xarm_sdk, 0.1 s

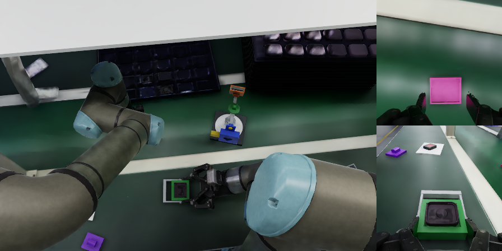R 320 -17 17, 8 81 -59, 100 -9 1, 67. L 564 165 42, 0 0 -100, -16 99 0, 62. Camera 72 2 1024, 43 -5 -90, -11 -99 0
right.set_servo_cartesian([319.7, -17.3, 16.8, 179.3, -54.0, 85.5])
right.set_gripper_position(650)
left.set_servo_cartesian([563.7, 165.0, 41.9, -179.9, 0.0, -170.6])
left.set_gripper_position(597)

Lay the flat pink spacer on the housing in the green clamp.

right.set_servo_cartesian([319.6, -17.3, 16.9, 179.3, -54.1, 85.4])
right.set_gripper_position(563)
left.set_servo_cartesian([560.7, 165.3, 33.1, -180.0, -0.1, -170.5])
left.set_gripper_position(679)
